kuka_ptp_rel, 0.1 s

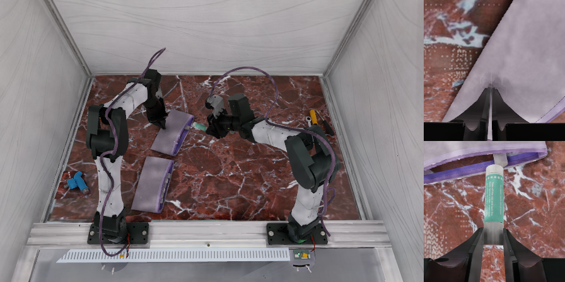R joints 30 106 63 6 -28 -12, 377 -3 88, 38 76 -53, 86 -51 -10, 18. L joints -12 128 103 -53 6 -23, 431 190 35, 17 -15 -97, 18 -97 18, 0. Camera -174 -3 941, 50 -1 -86, 0 -100 1

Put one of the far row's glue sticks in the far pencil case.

R: PTP_REL {A1 0.20, A2 0.34, A3 -0.20, A4 0.49, A5 -0.20, A6 -0.70}
R: GRIP(3.8)
L: PTP_REL {A1 0.02, A2 -0.07, A3 -0.12, A4 0.04, A5 0.00, A6 0.02}
